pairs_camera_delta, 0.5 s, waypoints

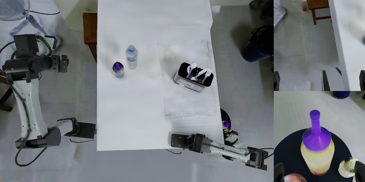R 625 287 1354, 27 -67 69, 94 33 -4, 87. L -342 -129 805, 3 -25 97, 99 11 0, 98. Camera 1081, 2 -23 -97

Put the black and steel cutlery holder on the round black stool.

R: position x=+12 y=-54 z=-100 rotation rx=-19.4 ry=-5.9 rz=+6.4 grip=+1 | L: position x=+0 y=+0 z=+0
